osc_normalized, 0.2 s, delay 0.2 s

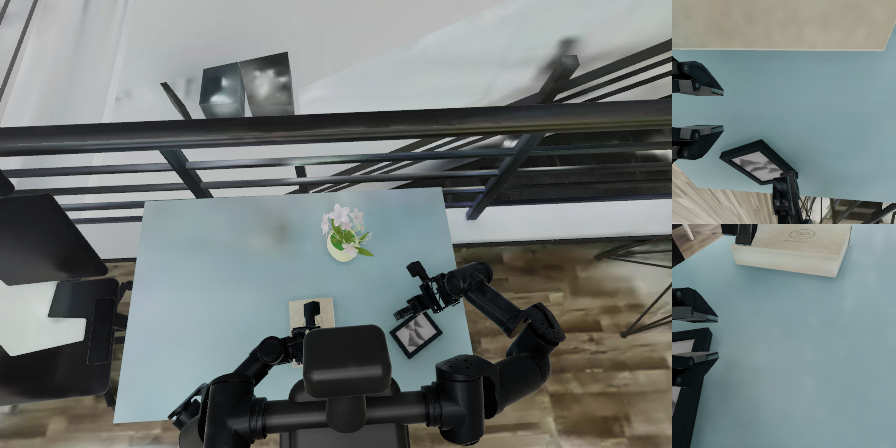R 252 -217 62, -22 58 -78, 27 -73 -62, 29. L 175 -28 81, 6 -68 -73, 5 -72 69, 29. Camera 56 7 1416, 37 -2 -93, -7 -100 -1

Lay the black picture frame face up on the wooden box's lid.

[-0.003, -0.073, -0.007, 0.012, 0.003, 0.033, 0.44, -0.015, -0.084, -0.027, -0.010, -0.009, 0.014, 0.44]
